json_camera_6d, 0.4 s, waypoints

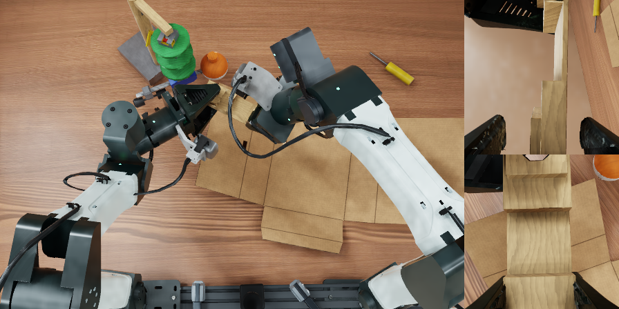R 47 -71 737, -46 6 89, 49 -82 31, 44. L -34 -107 748, 85 -50 19, 0 35 94, 47. Camera 890, -5 -32 -95
{"right": {"position": [0.047, -0.071, 0.737], "rotation": [-0.746, -0.571, -0.343, 0.486, -0.818, 0.306], "gripper": 0.044}, "left": {"position": [-0.034, -0.107, 0.748], "rotation": [0.534, 0.792, -0.296, -0.005, 0.353, 0.935], "gripper": 0.047}}

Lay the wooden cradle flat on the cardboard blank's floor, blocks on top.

{"right": {"position": [0.046, -0.073, 0.735], "rotation": [-0.742, -0.572, -0.351, 0.485, -0.818, 0.308], "gripper": 0.000}, "left": {"position": [-0.068, -0.089, 0.733], "rotation": [0.539, 0.790, -0.291, -0.002, 0.347, 0.938], "gripper": 0.047}}
